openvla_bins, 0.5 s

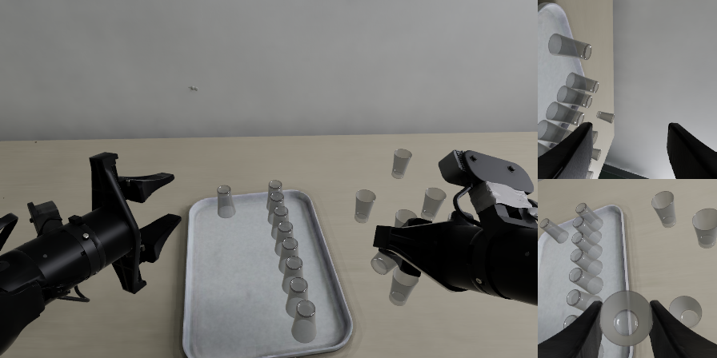R 153 77 416, -32 8 94, 92 27 29, 32. L -131 27 457, 47 -35 81, -6 -93 -37, 51. Camera 462, -2 -78 -63

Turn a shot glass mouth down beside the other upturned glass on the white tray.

86 108 142 112 103 176 72 145 128 131 128 137 134 132
